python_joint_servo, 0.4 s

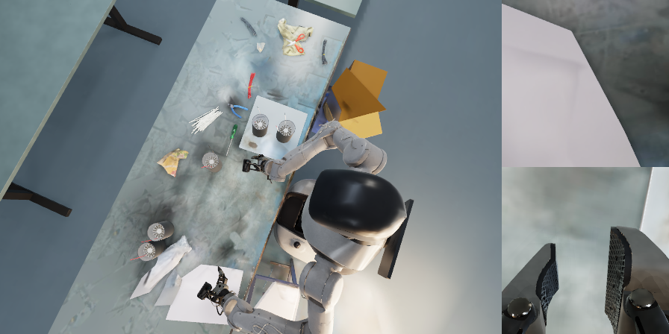R joints -61 -57 29 -103 -78 44 68, 412 -147 48, 60 -12 -79, 23 -92 31, 26. L joints 119 -43 -116 -98 39 -21 -26, 374 504 149, 75 -13 -65, -17 -98 0, 120. Camera 319 90 1424, 7 -14 -99, -92 -39 -1
right.servo_j([-1.056, -1.002, 0.502, -1.791, -1.363, 0.763, 1.180])
right.gripper.move(0.026)
left.servo_j([2.072, -0.745, -2.019, -1.719, 0.687, -0.372, -0.462])
left.gripper.move(0.120)

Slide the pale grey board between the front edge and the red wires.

right.servo_j([-0.923, -0.861, 0.313, -1.794, -1.212, 0.907, 1.191])
left.gripper.move(0.121)
